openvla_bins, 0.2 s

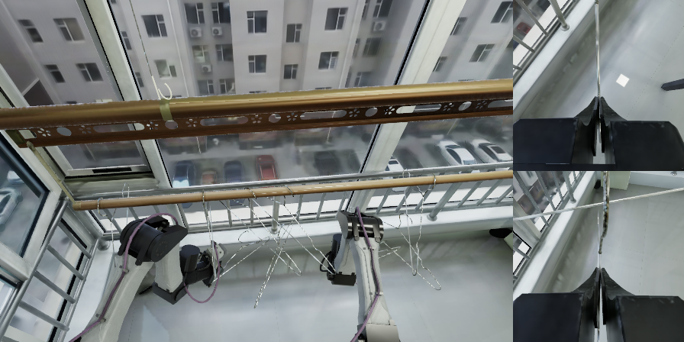R 436 333 1059, 91 -10 40, 35 68 -64, 2. L -130 360 997, 65 -1 76, 64 56 -54, 3. Camera 810, -1 -70 -71

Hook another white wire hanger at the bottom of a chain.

128 128 128 128 128 127 0 140 132 144 128 151 143 0
